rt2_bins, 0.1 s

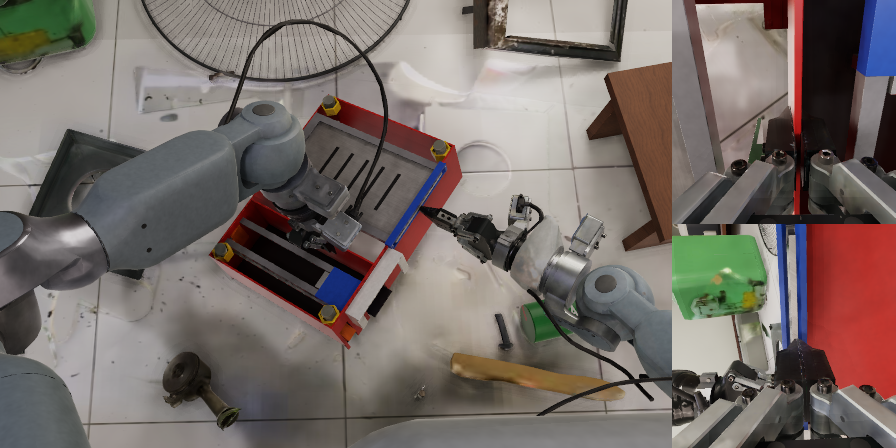R 437 -76 171, 54 77 -34, -19 -28 -94, 0. L 396 60 109, -19 -28 -94, -82 57 0, 3. Camera 105 62 1183, 30 -1 -96, -2 -100 0

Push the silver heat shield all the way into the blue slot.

0 128 128 128 128 128 128 255 128 128 128 128 128 128 255
